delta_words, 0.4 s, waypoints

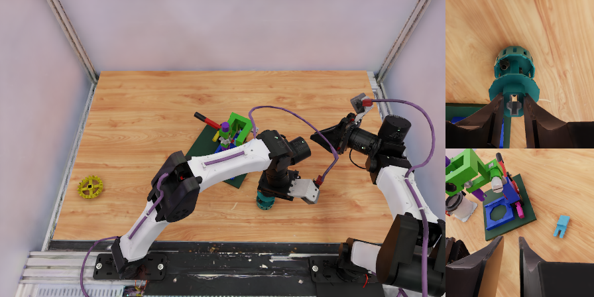R 252 739 490, -77 17 61, 62 41 67, 19. L 124 864 372, 22 97 -11, -42 -1 -91, 22. Camera 954, -2 86 52, 100 2 0

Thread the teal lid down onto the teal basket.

R right 0 tipaway 0 close 1 L right 2 near 2 tipaway 0 close 13
